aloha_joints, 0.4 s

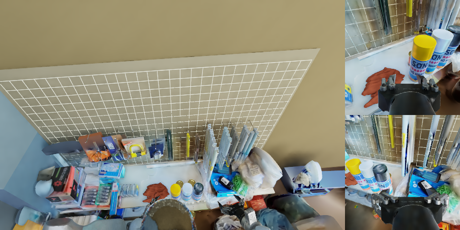R joints -110 77 72 137 17 -32 -39, 306 -323 198, 79 23 -56, 29 -96 1, 104. L joints 8 -34 75 -130 -67 6 -52, 365 45 109, 67 -40 -62, -53 -85 -4, 61. Camera -55 -17 1283, 70 -3 -71, -8 -100 -3
[0.145, -0.591, 1.311, -2.266, -1.172, 0.108, -0.912, 0.59, -1.920, 1.350, 1.252, 2.383, 0.299, -0.557, -0.687, 1.00]

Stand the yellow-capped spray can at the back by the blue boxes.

[0.168, -0.596, 1.321, -2.244, -1.068, 0.104, -0.828, 0.60, -1.920, 1.350, 1.252, 2.383, 0.299, -0.557, -0.687, 1.00]
